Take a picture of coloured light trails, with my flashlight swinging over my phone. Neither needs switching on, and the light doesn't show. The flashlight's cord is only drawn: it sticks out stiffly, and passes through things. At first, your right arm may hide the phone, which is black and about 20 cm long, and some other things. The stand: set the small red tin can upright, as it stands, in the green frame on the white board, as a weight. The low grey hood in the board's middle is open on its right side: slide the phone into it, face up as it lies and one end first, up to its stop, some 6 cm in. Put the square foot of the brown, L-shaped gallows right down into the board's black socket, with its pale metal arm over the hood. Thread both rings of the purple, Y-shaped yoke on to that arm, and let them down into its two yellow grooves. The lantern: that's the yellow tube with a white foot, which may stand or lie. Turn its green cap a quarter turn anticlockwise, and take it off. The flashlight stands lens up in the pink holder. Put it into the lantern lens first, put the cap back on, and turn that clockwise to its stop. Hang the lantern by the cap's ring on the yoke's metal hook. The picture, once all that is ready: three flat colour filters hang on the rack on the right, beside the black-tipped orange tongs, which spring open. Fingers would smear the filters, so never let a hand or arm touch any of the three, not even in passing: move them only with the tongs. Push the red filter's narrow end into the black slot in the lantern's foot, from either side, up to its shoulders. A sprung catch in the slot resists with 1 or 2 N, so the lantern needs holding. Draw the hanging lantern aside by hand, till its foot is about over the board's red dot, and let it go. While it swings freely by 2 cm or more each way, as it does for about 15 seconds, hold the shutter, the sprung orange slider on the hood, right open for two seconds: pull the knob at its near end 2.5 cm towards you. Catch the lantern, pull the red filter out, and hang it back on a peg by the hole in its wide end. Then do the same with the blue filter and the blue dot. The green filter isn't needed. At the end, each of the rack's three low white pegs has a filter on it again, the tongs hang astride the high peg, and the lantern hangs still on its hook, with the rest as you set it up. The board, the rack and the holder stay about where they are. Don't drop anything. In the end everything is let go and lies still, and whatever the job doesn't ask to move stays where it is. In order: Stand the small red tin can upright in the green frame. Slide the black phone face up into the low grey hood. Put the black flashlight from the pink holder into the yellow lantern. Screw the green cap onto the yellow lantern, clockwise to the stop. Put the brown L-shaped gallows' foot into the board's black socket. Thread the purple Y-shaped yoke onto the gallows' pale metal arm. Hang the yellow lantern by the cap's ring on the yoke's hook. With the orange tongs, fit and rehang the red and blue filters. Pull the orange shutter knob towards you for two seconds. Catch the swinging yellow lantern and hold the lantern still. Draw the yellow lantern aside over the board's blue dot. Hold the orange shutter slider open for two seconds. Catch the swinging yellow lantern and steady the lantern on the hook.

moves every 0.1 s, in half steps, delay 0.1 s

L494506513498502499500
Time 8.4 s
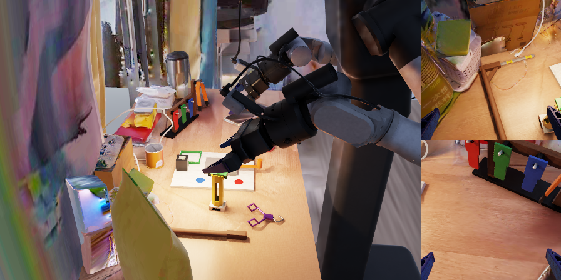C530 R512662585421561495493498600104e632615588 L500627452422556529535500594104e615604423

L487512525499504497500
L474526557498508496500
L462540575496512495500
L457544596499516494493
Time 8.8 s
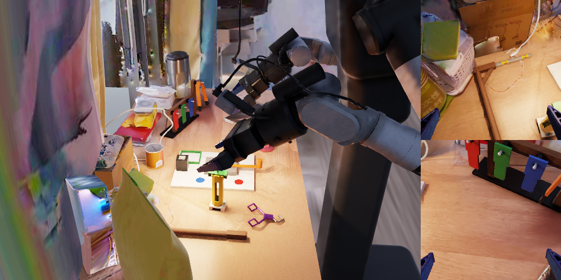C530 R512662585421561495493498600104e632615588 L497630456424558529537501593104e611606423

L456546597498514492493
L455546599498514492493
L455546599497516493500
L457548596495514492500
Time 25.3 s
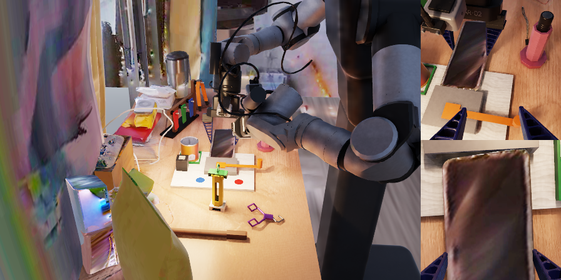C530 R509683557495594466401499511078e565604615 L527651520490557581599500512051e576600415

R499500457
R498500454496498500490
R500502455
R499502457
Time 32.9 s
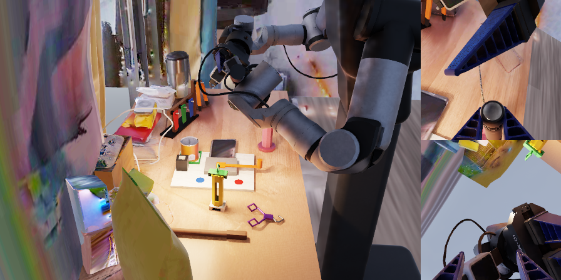C530 R510618542475515404579560489049e589607623 L526635546503543590584450521020e568615437

L447494457503474446490e492498502
L457492466503472446490
L464494471503472446490
L468494473503474446490
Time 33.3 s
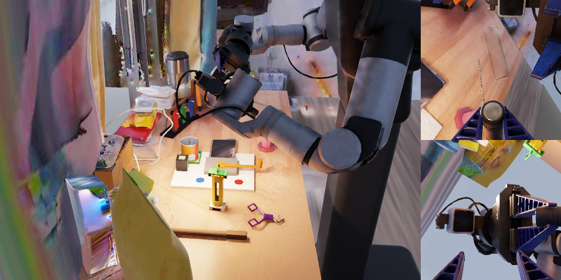C530 R510618542475515404579560489049e589607623 L517633538502540592551420533020e566614437

L468496473503474446490
L468494473503474446490
L468494473503474446490
L468494473503474446490
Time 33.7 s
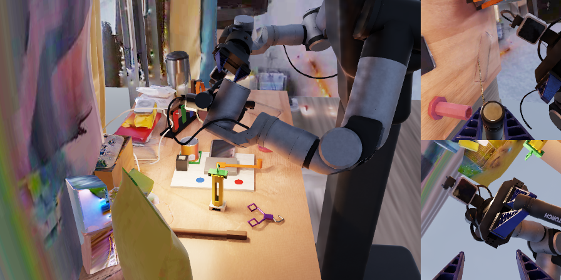C530 R510618542475515404579560489049e589607623 L511632532501537593506407537020e565613436

L468496473503474446490
L468496473503474446490
L469494474503474446490
L469494474503474446490
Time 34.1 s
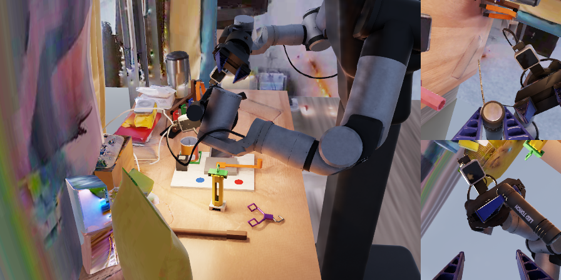C530 R510618542475515404579560489049e589607623 L505632527498535594461413531020e564612435

L468494473505474447490
L471494475504476453490
L474494477502478459490
L482494484501486472490
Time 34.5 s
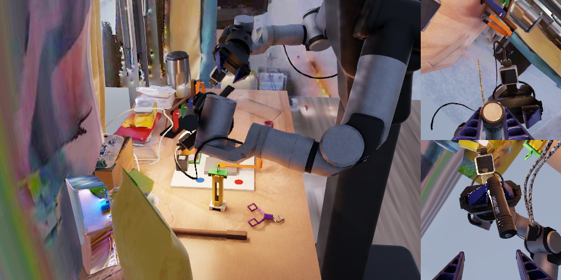C530 R510618542475515404579560489049e589607623 L501631523495534594429432520020e563610433

L487496490501492484490e498502503
L493496496501496494490e500504507
L496496500
hold
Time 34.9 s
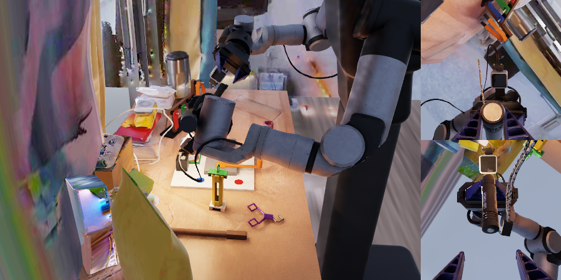C530 R510618542475515404579560489049e589607623 L498631520493534594419443515020e563610433

L497496501
L497496501
L497496501
L497496501
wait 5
R497504498497498501500
R492510497493496500500
R487510475496496500500
R486508458
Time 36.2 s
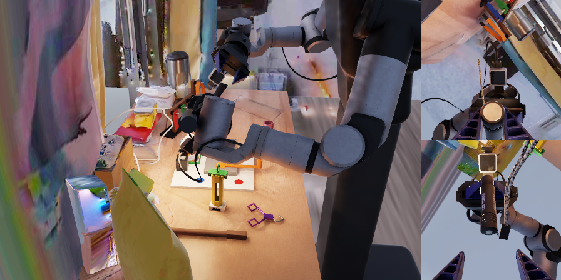C530 R510619542476513404579560489049e588608622 L498631520492534594419443514020e563610433

R487504449
R490506449
R492504460
R495502474
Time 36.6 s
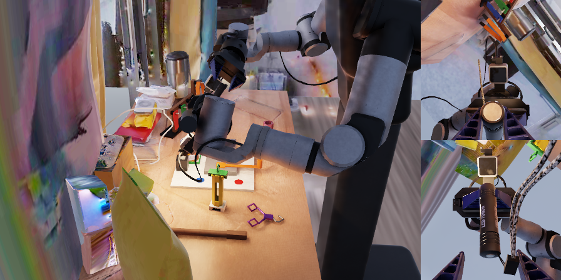C530 R507621533477513404580560489049e584610618 L498631520492534594419443514020e563610433

R497500486499500502460
R498500492497500501460
R498500496500500500465
R498500496500500500481
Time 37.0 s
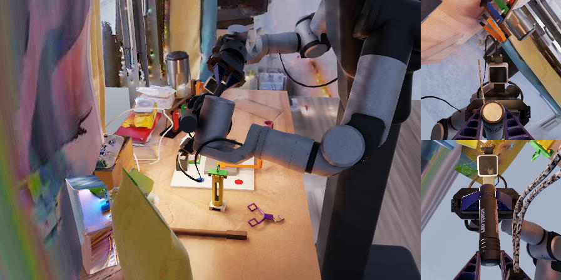C530 R506621530477512403579560489020e583611616 L498631520492534594419443514020e563610433

R499500497500500500481
R499502497500500500481
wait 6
L503500499501500498531
L503500499501500498531
L500502500500500500524
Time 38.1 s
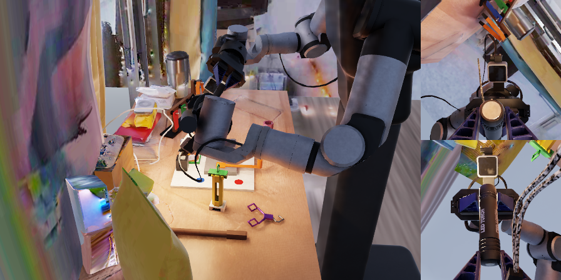C530 R506621530477512403579560489020e583611616 L498630520492533594419443514026e563610433

L500504500498500499505
L499504497
L499502497
L499504497
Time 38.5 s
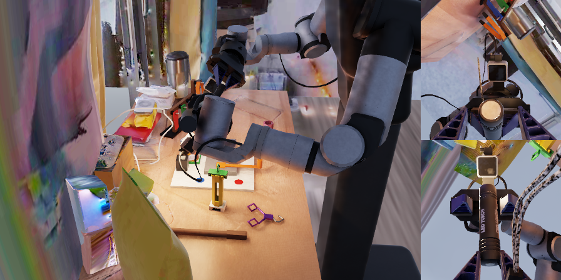C530 R506621530477512403579560489020e583611616 L498630521493533594419443514049e563610433

L501494472
L503484446497500501500
L503500436476494497500
L505520442459488491500
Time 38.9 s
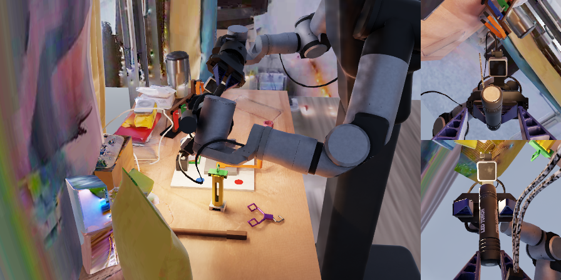C530 R506621530477512403579560489020e582611616 L499629514493537593418445515049e564607429

R495506497503502492490 L510528450450488490506
R488514493507502485490 L512536451445488487506
R479534485515502469490 L511534453444490488507
R468550480520502453490 L511534453444490488500
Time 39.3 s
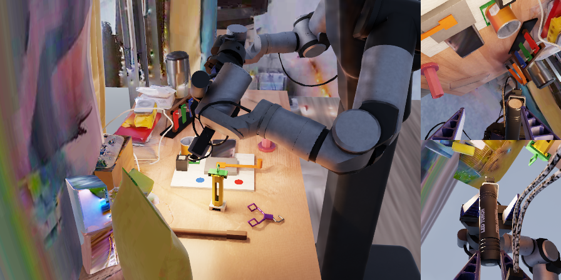C530 R505622529477515404582556489020e581611616 L500634504490565576412459523055e563598419

R465558476523502448490 L511532453445490489505
R461560476526502448490 L509532451445490489500
R464554478522502453490 L507532450444488488505
R469546481519502458490 L506530452445488487500
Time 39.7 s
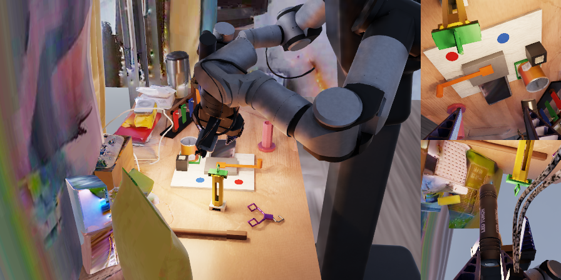C530 R496635524486540409598519493020e566604615 L502643492493592538406481528062e553589419

R482534487514500471490 L507526459453492489505
R488522493509500482490 L504524463459492491500
R497512498505500492490 L503518473471494494500
R501504498 L500510486483496497500e475470510
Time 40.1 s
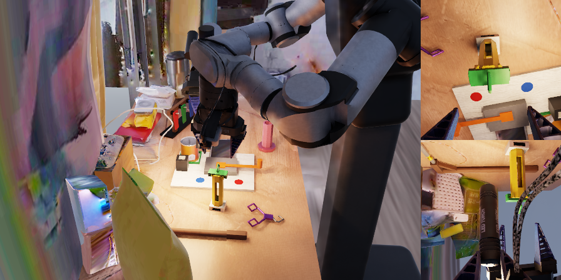C530 R492641521493549413600501493020e557600611 L504648484499600506403498525067e543585426

L499504490491496499500e485472498
L495500490
L498502496
L498502496
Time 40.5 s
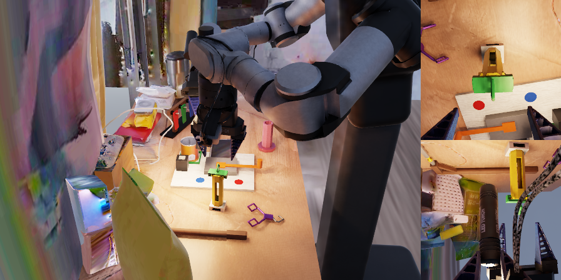C530 R492641521493550414600501493020e556600611 L504649483500600500403500524067e540582427

L498500496
L498500496
L498500496
L498500496
L498500496
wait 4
L500524500
L500546500
L506556501
L504552500
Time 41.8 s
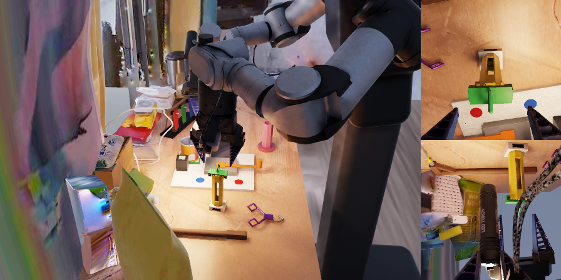C530 R493641521494550414600500493020e556600611 L504653483499600500403499523067e541584427

L503538502e500502500
L503526502e497496501
L498512499500500500460
L500506500501500498460
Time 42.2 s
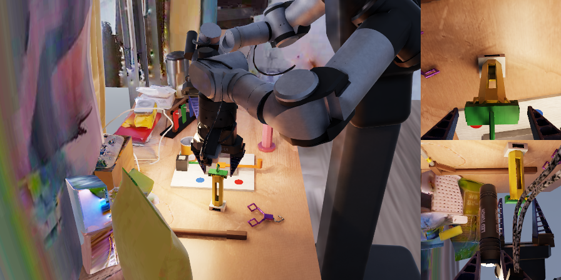C530 R493641521494550414600500493020e556600611 L504661483500600500403500523061e542586428

L502502501501500498460
L502502501500500500460
L502502501500502500460
L502502501500502500460
